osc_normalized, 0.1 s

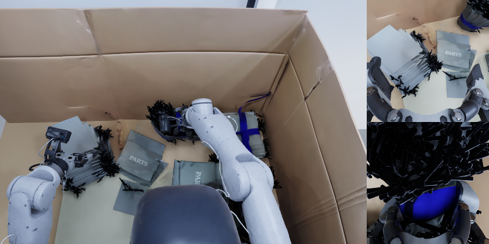R 651 -11 171, 37 33 -87, 90 8 42, 79. L 459 350 336, 78 -20 -59, -25 -97 0, 121. Camera 78 -6 1226, 47 -1 -88, -3 -100 0

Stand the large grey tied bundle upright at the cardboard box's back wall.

[-0.002, 0.003, -0.003, 0.000, 0.000, 0.000, 0.32, 0.000, 0.000, 0.000, 0.000, 0.000, 0.000, -1.00]
